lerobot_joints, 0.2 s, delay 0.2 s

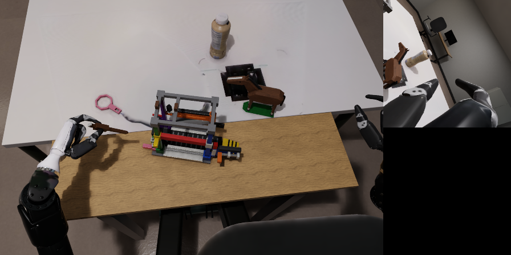R joints -10 -66 23 -23 5 6 -53, 427 -341 316, 85 52 -1, 25 -38 89, 24, tips -1 93 171, -1 138 178, -14 100 120, -32 100 120, -50 102 118. L joints -20 27 20 -12 9 21 -42, 471 272 198, 37 -89 -28, 93 33 17, 12, tips -1 105 162, -4 137 172, 7 102 116, 26 106 115, 44 111 111. Camera 117 64 872, 44 -3 -90, -8 -100 0
{"right_j1.pos": -9.7, "right_j2.pos": -66.0, "right_j3.pos": 22.7, "right_j4.pos": -22.7, "right_j5.pos": 5.3, "right_j6.pos": 6.0, "right_j7.pos": -52.8, "right_grip.pos": 24, "right_thumb_x.pos": -0.7, "right_thumb_y.pos": 92.8, "right_thumb_z.pos": 170.9, "right_index_x.pos": -1.3, "right_index_y.pos": 138.1, "right_index_z.pos": 178.3, "right_middle_x.pos": -14.3, "right_middle_y.pos": 100.1, "right_middle_z.pos": 119.8, "right_ring_x.pos": -32.0, "right_ring_y.pos": 99.9, "right_ring_z.pos": 119.6, "right_little_x.pos": -50.3, "right_little_y.pos": 102.4, "right_little_z.pos": 118.4, "left_j1.pos": -19.7, "left_j2.pos": 27.1, "left_j3.pos": 20.1, "left_j4.pos": -11.6, "left_j5.pos": 9.0, "left_j6.pos": 21.0, "left_j7.pos": -41.8, "left_grip.pos": 13, "left_thumb_x.pos": -1.1, "left_thumb_y.pos": 104.6, "left_thumb_z.pos": 161.6, "left_index_x.pos": -3.8, "left_index_y.pos": 137.4, "left_index_z.pos": 172.5, "left_middle_x.pos": 7.3, "left_middle_y.pos": 102.1, "left_middle_z.pos": 116.0, "left_ring_x.pos": 26.2, "left_ring_y.pos": 106.3, "left_ring_z.pos": 114.8, "left_little_x.pos": 44.2, "left_little_y.pos": 110.9, "left_little_z.pos": 111.4}

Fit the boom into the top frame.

{"right_j1.pos": -9.7, "right_j2.pos": -66.0, "right_j3.pos": 22.7, "right_j4.pos": -22.7, "right_j5.pos": 5.3, "right_j6.pos": 6.0, "right_j7.pos": -52.8, "right_grip.pos": 29, "right_thumb_x.pos": -0.7, "right_thumb_y.pos": 93.1, "right_thumb_z.pos": 170.8, "right_index_x.pos": -1.3, "right_index_y.pos": 137.9, "right_index_z.pos": 178.3, "right_middle_x.pos": -14.3, "right_middle_y.pos": 100.1, "right_middle_z.pos": 119.8, "right_ring_x.pos": -32.0, "right_ring_y.pos": 100.0, "right_ring_z.pos": 119.4, "right_little_x.pos": -50.3, "right_little_y.pos": 102.4, "right_little_z.pos": 118.4, "left_j1.pos": -25.9, "left_j2.pos": 20.2, "left_j3.pos": 29.7, "left_j4.pos": -5.0, "left_j5.pos": 7.7, "left_j6.pos": 26.0, "left_j7.pos": -53.5, "left_grip.pos": 0, "left_thumb_x.pos": -1.1, "left_thumb_y.pos": 104.5, "left_thumb_z.pos": 161.7, "left_index_x.pos": -3.8, "left_index_y.pos": 137.3, "left_index_z.pos": 172.4, "left_middle_x.pos": 7.3, "left_middle_y.pos": 102.1, "left_middle_z.pos": 116.0, "left_ring_x.pos": 26.2, "left_ring_y.pos": 106.3, "left_ring_z.pos": 114.8, "left_little_x.pos": 44.2, "left_little_y.pos": 110.9, "left_little_z.pos": 111.4}
